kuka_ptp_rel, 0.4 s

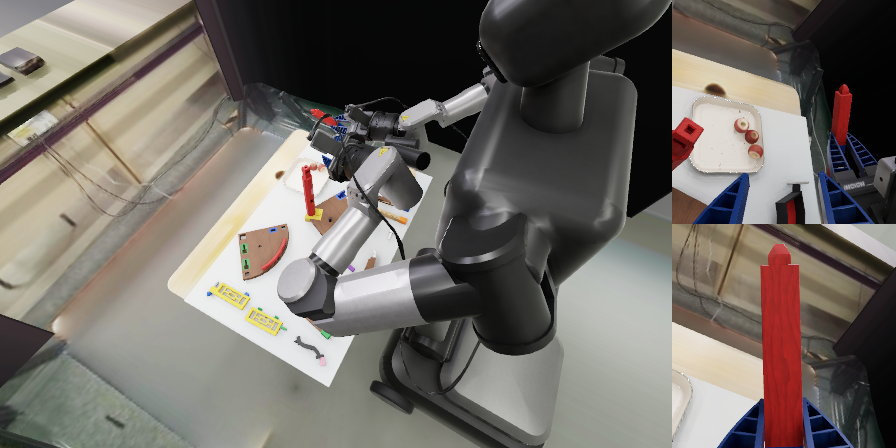R joints -16 -56 45 -103 41 43 -18, 504 -299 178, 95 -3 -31, 13 -88 46, 20. L joints -55 34 -64 -133 3 84 -19, 392 -68 316, 76 -44 -48, -7 -79 61, 41. Camera 104 436 910, 24 -45 -86, -88 -47 0

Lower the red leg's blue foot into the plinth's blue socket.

R: PTP_REL {A1 6.00, A2 5.77, A3 -1.19, A4 -1.77, A5 20.01, A6 2.17, A7 3.14}
R: GRIP(0.0)
L: PTP_REL {A1 -1.69, A2 -5.90, A3 0.63, A4 5.65, A5 0.26, A6 1.44, A7 -1.47}
L: GRIP(39.8)
